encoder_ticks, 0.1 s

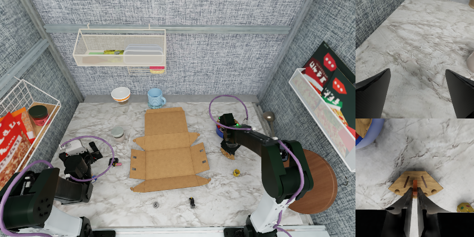R joints 9 104 65 -33 25 54, 368 -294 39, 33 -38 -86, -76 -65 -1, 7. L joints 7 91 10 72 -17 -5, 346 399 92, 90 41 -14, 42 -91 4, 85. Camera -76 -17 806, 65 -2 -76, -2 -100 1
2151,3232,2785,1667,2336,2667,7,2124,3079,2165,2865,1853,1995,85

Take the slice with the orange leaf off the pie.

2154,3224,2804,1635,2331,2671,22,2124,3079,2165,2865,1853,1995,85
